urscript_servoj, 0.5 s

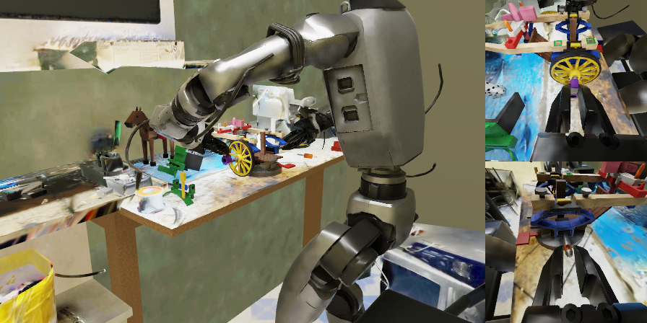R joints -19 -48 42 5 32 -15 40, 217 -52 46, 23 90 -37, 97 -25 -1, 13. L joints -49 69 -67 33 -53 -33 -73, 238 143 71, -9 -86 -51, -100 10 0, 9. Camera -363 749 302, 64 -71 -29, -74 -67 0
servoj([-0.3302, -0.8433, 0.7300, 0.0786, 0.5518, -0.2598, 0.6977]) # right
rq_move(215) # right
servoj([-0.8499, 1.1981, -1.1754, 0.5681, -0.9281, -0.5701, -1.2675]) # left
rq_move(228) # left

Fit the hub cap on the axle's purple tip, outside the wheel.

servoj([-0.3302, -0.8438, 0.7297, 0.0787, 0.5519, -0.2611, 0.6971]) # right
servoj([-0.8263, 1.2305, -1.1837, 0.5103, -0.9257, -0.5510, -1.2213]) # left
rq_move(255) # left
